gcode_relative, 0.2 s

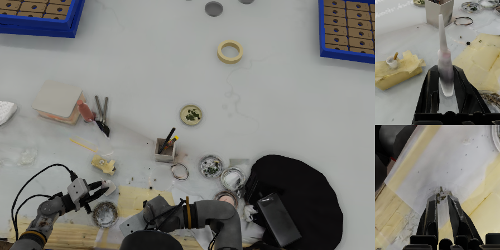R 142 80 22, -18 24 -95, 78 62 0, 13. L 241 223 66, 60 -69 -40, -76 -66 0, 16. Camera 39 -40 1030, 42 2 -91, 11 -99 2

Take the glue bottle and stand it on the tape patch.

T1 G91 G1 X2.8 Y-5.9 Z10.2 A2.1 B1.0 C-1.3 S13.0
T2 G91 G1 X-0.1 Y-7.8 Z6.3 A0.2 B0.1 C-2.7 S10.8
